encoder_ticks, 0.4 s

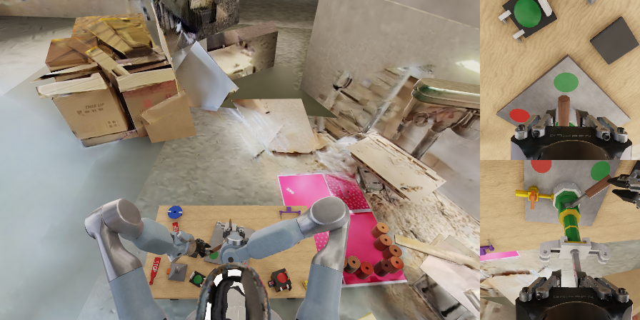R joints -130 -72 93 123 -35 -31 -75, 466 -2 632, 70 -1 -72, 8 99 7, 21. L joints 123 64 -43 -109 78 8 0, 438 115 450, 27 -44 -86, 85 53 0, 30. Camera -59 1 1676, 68 -3 -74, -1 -100 2
568,1229,3104,3445,1653,1695,1199,21,3445,2774,1561,813,2931,2142,2052,30

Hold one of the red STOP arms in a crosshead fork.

621,1518,3065,3582,1626,1863,1385,21,3380,2737,1602,771,2910,2111,2036,49
